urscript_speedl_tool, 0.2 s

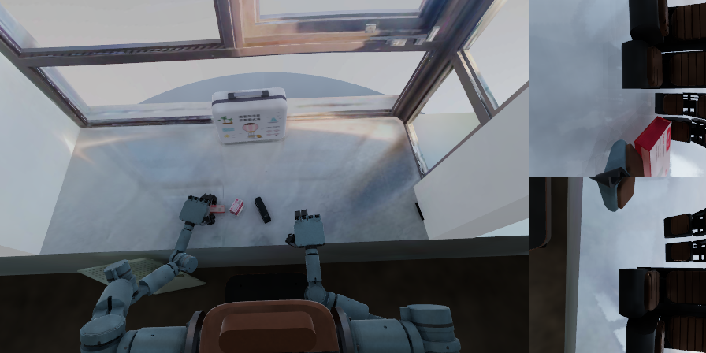R 128 1110 310, 7 100 7, -36 9 -93, 50, tips -73 -70 110, -82 -129 117, -61 -143 115, -14 -82 62, 5 -92 52. L -273 1229 436, 20 97 11, -9 -9 99, 33, tips -70 79 103, -78 129 113, -49 126 108, -12 83 62, 8 92 54. Camera 1244, -2 90 44, 100 2 0

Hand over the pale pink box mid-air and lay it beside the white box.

speedl(in_tool([0.000, 0.000, 0.000, 0.00, 0.00, 0.00]), a=5) # right
rq_move(162) # right
set_thumb([0.000, 0.000, 0.000]) # right
set_index([0.000, 0.000, 0.000]) # right
set_middle([0.000, 0.000, 0.000]) # right
set_ring([0.000, 0.000, 0.000]) # right
set_little([0.000, 0.000, 0.000]) # right
speedl(in_tool([0.002, 0.000, 0.001, 0.00, 0.00, 0.00]), a=5) # left
rq_move(202) # left
set_thumb([0.000, 0.000, 0.000]) # left
set_index([0.000, 0.000, 0.000]) # left
set_middle([0.000, 0.000, 0.000]) # left
set_ring([0.000, 0.000, 0.000]) # left
set_little([0.000, 0.000, 0.000]) # left
